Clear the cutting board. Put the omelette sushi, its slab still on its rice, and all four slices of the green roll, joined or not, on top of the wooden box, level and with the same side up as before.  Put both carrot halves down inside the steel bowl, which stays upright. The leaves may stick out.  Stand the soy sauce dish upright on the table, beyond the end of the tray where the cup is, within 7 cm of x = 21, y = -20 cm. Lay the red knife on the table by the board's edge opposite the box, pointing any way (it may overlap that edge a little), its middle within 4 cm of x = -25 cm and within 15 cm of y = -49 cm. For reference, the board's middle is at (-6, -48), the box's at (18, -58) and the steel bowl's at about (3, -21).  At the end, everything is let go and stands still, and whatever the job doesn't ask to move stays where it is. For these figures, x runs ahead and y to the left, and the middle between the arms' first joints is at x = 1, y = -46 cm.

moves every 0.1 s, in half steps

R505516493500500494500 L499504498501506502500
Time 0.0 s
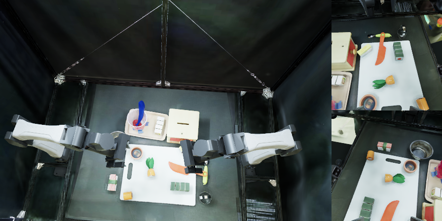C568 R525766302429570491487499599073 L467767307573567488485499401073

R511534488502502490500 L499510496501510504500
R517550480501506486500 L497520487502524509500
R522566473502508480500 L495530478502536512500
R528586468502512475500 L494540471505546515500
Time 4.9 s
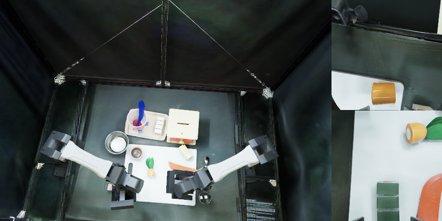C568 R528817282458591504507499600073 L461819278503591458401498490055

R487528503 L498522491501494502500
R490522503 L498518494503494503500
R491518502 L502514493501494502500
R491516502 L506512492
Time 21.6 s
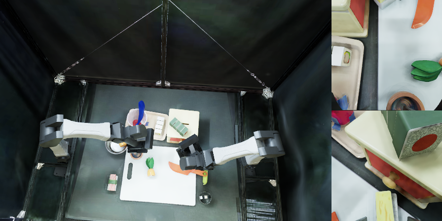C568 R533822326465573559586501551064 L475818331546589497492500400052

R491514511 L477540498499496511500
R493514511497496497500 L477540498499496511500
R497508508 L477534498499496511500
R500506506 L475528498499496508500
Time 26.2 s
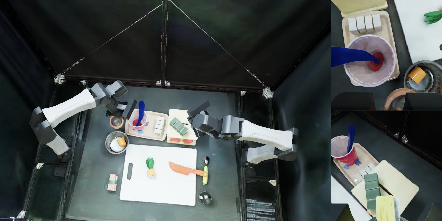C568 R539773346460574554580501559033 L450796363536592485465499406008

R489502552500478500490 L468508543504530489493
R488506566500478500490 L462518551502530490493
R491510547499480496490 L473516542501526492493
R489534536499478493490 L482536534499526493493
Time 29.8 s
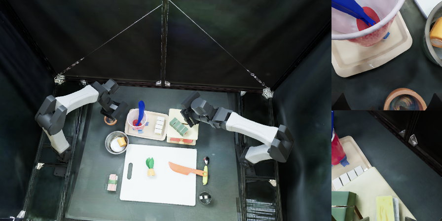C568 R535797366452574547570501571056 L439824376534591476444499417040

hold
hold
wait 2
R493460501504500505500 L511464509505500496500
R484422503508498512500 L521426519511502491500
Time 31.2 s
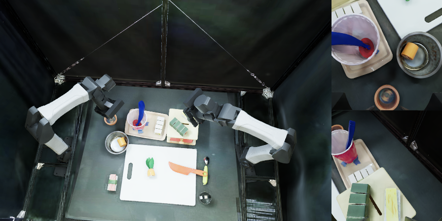C568 R538781358452577542566500575056 L438797367534591475443499418039

R521478427496484498500 L524406445505506493500
R520486425496486501500 L539414444505512488506
R523500425496486498500 L547426439504516486506
R525514421495486497500 L555438432501522486500
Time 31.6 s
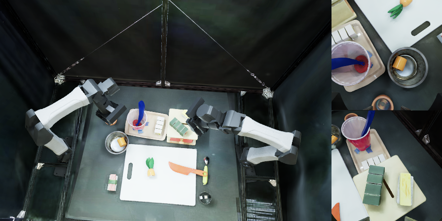C568 R540780346449579536558500582056 L444788358533590471435500424045

R520510446496492498500 L539450451501516489500
R521512448496494498500 L546470455498518488506
R523514441496492495500 L556490455495522491506
R525520431495490494500 L568498450495528491500
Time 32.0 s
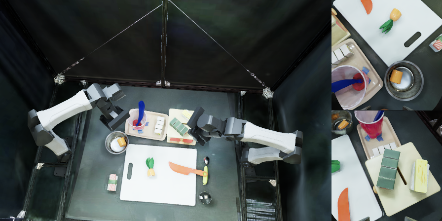C568 R543785336450582529551501586056 L451786350532588465427500432050

R527522430496490495500 L575506452494532490506
R528524431498492494500 L577508455494534487506
R528522434498492494500 L577508458495534485500
R526524435496492493504 L579510457495536485506
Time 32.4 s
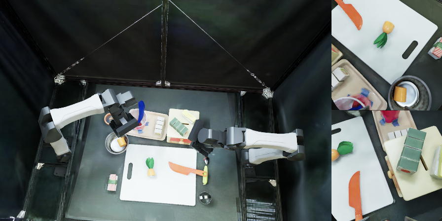C568 R546790324452585522543501590056 L462791343528585456417498445057

R528528434498492491500 L580510455494538487506
R526528435498494491500 L580510455494538487500
R525528437499494493500 L578512452494538487506
R522528439499494496500 L575512449492538488506
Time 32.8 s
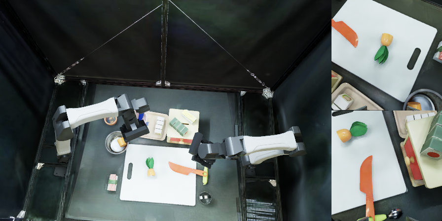C568 R549795314455588517536501593059 L473796338522583449409499459064

R521530445499494496500 L571510450492536488500
R516528454499496496500 L558518451492534491506
R506522464499498498500 L544524452493530495505
R501520470 L533522456495524497500
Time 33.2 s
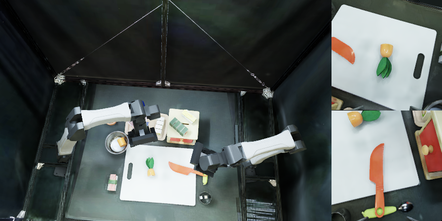C568 R552800305458590512530501595059 L482802332514580442403499475073

R502518477502500499500 L530518461495520497500
R503516482 L525510468496516495500
R501512486502500499500 L524504472496514495500
R499512490 L519502476499510496500
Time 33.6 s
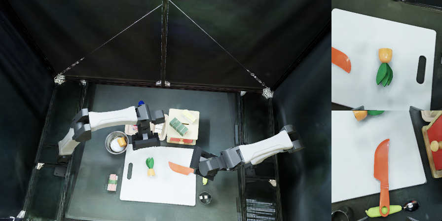C568 R553804301459590511528501596059 L485807328508578438402497483073

R498512494 L517502477499508496500
R496514495 L513502478499508496500
R496514495 L514504480499506496500
R496514495502500499500 L514506480499506496500
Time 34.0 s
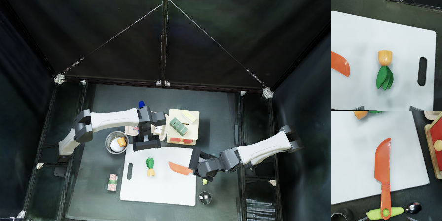C568 R552806301459591511528501596059 L485808326507578437401497485073

R497512497 L512508480500506497500
R499506496 L507506481
L505504485
L505502488
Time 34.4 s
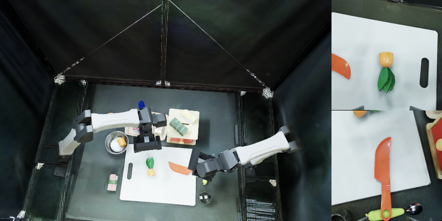C568 R552807301460591511528501596059 L486809325507577437401498486073

L504502489
L504502489
L504500489
L505500490
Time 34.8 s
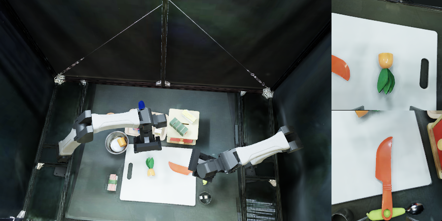C568 R552807300460591511528501596059 L486809324507577437401498487073

L505500493
L504498499
L504496502
L504494502
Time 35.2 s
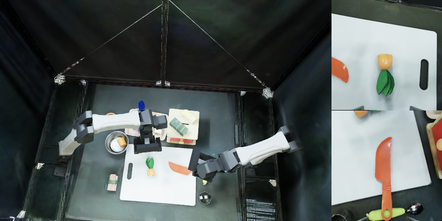C568 R552807300459591512528500596059 L486810323506577437401497488073

L504494502
L504494502
L504496502
hold
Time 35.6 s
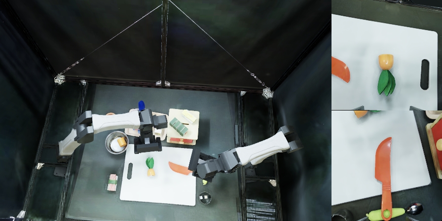C568 R552807300459591512528500596059 L487809323506577437401498488073

hold
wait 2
R490522503 L496524483500500503500
R478546505 L493550467498500504500
R478558508 L478566456498500513500
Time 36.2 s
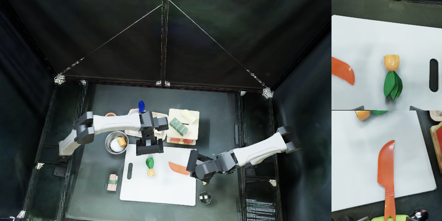C568 R549811299458590511528501596059 L490814321509578438401502489073

R485558513 L467560452496498517500
R483548514 L476546463498496513500
R485542513 L477536470496494511500
R491536511 L476530475496494511500
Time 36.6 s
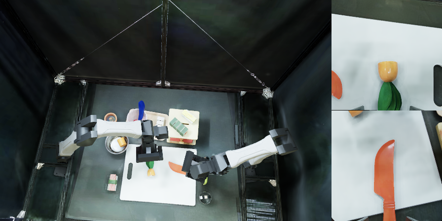C568 R545820301458590513529500596059 L489821316507578437401500489073

R494530508 L478524480498496510500
R495520507 L479518481498496510500
R497516505 L483514483498496507500
R497516505 L487512485498496507500
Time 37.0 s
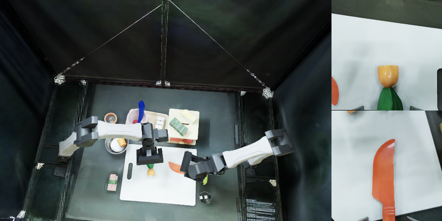C568 R544823301459590513529500596059 L489823313507578437401500489073

R495518507 L489510483498496504500
R495518507 L491510484
R497516505 L489510483497498505500
R500510506 L484510487498498507500
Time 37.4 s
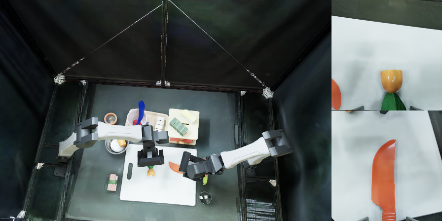C568 R543825301459590513529500596059 L491824312509578438401502489073

R501506504 L484510493498498507500
R501504504 L482510494498498507500
R501504504 L480510496498498507500
R501504504 L480510496499498508500
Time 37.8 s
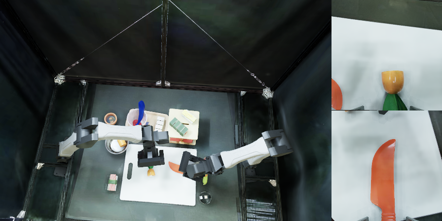C568 R543825302459590512529500596059 L491824311509578438401503489073

R503502503 L478510495498498510500
L483506496498498507500
L486504496
L492500497
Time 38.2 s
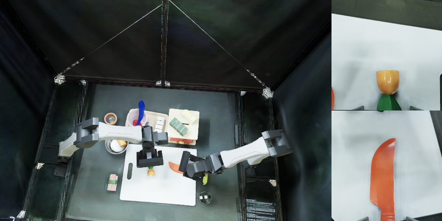C568 R543826302460591511528500596059 L489825311507578437401499488073

L497494497
L500492500
L500494500
L501494502
L501494502
L501494502
L501494502
L501494502
L501494502
L501494502
R500500500501502502460 L501494502500500497460
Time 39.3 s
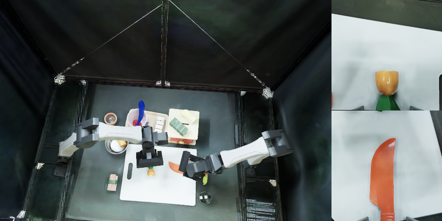C568 R543826302460591511528500596052 L489825311507577437401498488065

R500500500501502502460 L501494502500500497460
R498500501501502502464 L500494500500500500460
R497498500501500502486 L501496502500500500476
R497498500501500502490 L504498502502500499487
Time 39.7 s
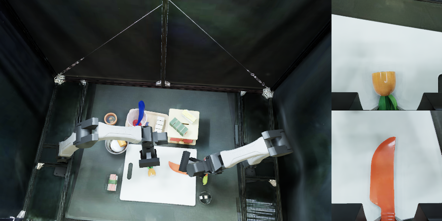C568 R544826302460591511528500596018 L489825311507577437401499488025

R497498500501500502491 L504498502500500497488
R497498500501500502491 L503498500500500500489
L501498502500500500489
R472470498500500506490 L515460503501500492490
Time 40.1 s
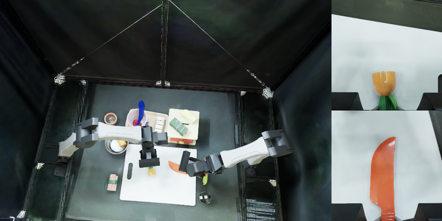C568 R544826302460591512528500596018 L488825311506577437401498488024

R446442496498500510490 L528424502501500486490
R415412493498500510490 L524382503503500485490
R394396496498500510490 L517356504504500483490
R389400484498496507490 L473370505511504491490
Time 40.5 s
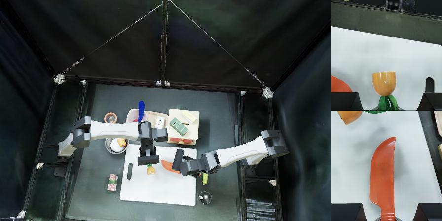C568 R532814302457590512529501596018 L488808311508577437401500488024

R392408469498492504490 L436400508519506497490
R418444444497488503490 L418448515527510501490
R445474423497486503490 L416486519530512501490
R472498408497486500490 L413512524534512506490
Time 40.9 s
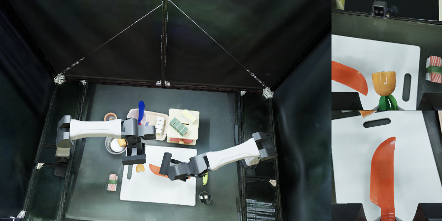C568 R520806294455589510524501597018 L475795312507583444400503491024

R482500429499490498490 L437522522528510508490
R487500432497494500490 L442520534528510505490
R489498428497494503490 L440518543529512504490
R493500411497492503490 L429516552534512503490
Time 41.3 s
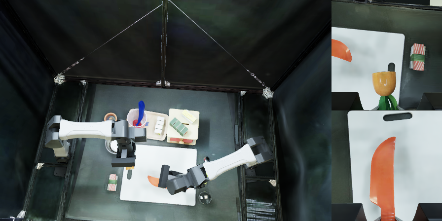C568 R520809283456590507518501598018 L464797315503589454400501496024

R493500424497494503490 L447510545528510502490
R496500427497496503490 L451510557530510501490
R498500423497496503490 L451514568531510502490
R502500409497494503490 L444516579534512503490
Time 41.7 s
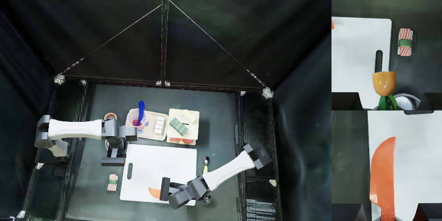C568 R521811271456590505514501599018 L455796322502594466400503501024

R502500425 L457512570528510502490
R511508436499498498490 L463512571527510504490
R516514445500498497490 L467514570527510504490
R519518445 L467516570525510505490
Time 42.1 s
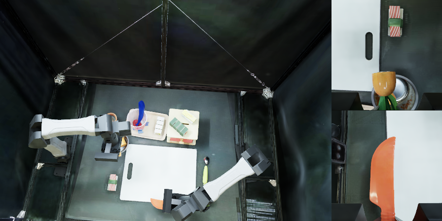C568 R524813261457590504510501599018 L450796331502597477400504505024

R518516448500496497490 L470512560522510505490
R513512457 L476512552520510504490
R504506471502500499490 L481512537515508505490
R499506477 L485520531512506508490
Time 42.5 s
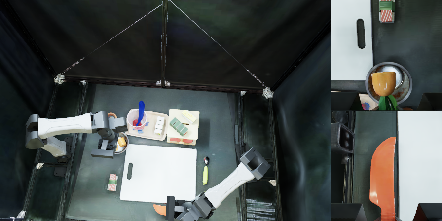C568 R528816256458591504509500600018 L447796337502599483400503509024

R496508477 L488526526509504508490
R496508477 L488528523509502508490
R496508477498498501490 L493526522510502505490
R495508475 L494526521508502503490
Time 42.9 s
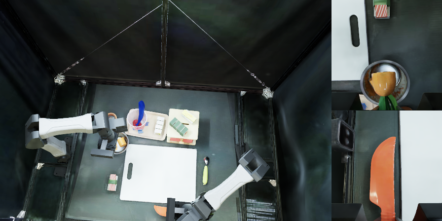C568 R528818255458591505509499600018 L445799339500599485401501510024

R497510479 L494526524508502503490
R499512480 L493522522507502505490
R499510483 L494518518507502505490
R500508487 L497514515505502503490
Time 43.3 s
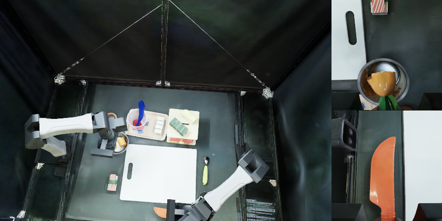C568 R528819254458591504509500600018 L445801340499599487401501511024

R498506488 L498512513505502503490
R498506488 L498510513505500503490
R498506488 L498510513505500503490
R498506488 L498510510
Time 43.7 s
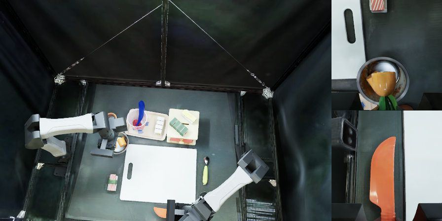C568 R528820253458591504509499600018 L444801341499599488401501511024

R499504490 L498508507
R497498490 L500506503
R494492492 L501504502
R493492495 L501504502
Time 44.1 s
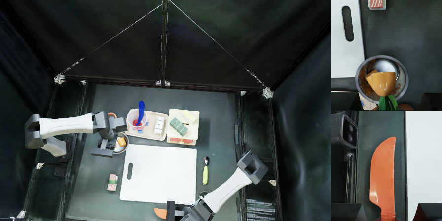C568 R528820253459591504508499600018 L444802342499599489401500511024

R495494497 L500504500
R499496498 L502504499
L502504499
L502504499
hold
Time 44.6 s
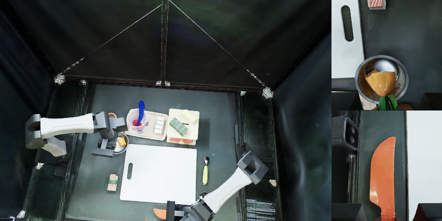C568 R528820252458591504508499600018 L444802342498599489401499511024

hold
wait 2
R500512500 L501522502
R500520500 L503540503
R501528502 L495550504
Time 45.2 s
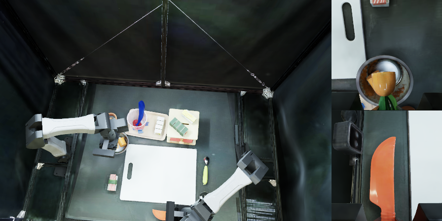C568 R526819251456590502508502600018 L446806342500599490401501511024

R511538509 L491546502
R514542514505500493490 L494536502
R520544517506500492490 L494528502
R521544519508498491490 L494524502
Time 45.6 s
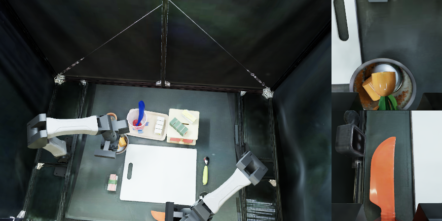C568 R525821250454589501508503600018 L445812343499599489401500511024

R521544519508498491490 L496520501
R521540519508500491490 L496516501
R522540520508500491490 L496516501
R521540519506500492490 L496518501
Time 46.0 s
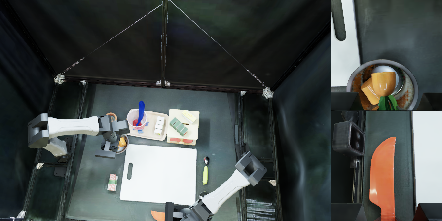C568 R525822250454589501508503600018 L445814343499599489401500511024

R521538519506500492490 L496518501
R522536520508498491490 L493512501
R522534520508500491490 L494506500
R521532519508500491490 L496502501
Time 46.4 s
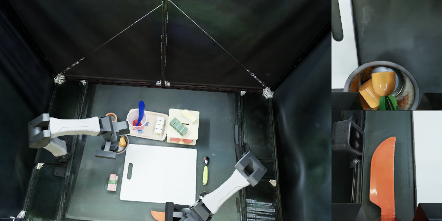C568 R525823250454589501508503600018 L445816343498599489401500511024

R521532519508498491490
R521532519506500492490
R519526516506500492490
R511516509
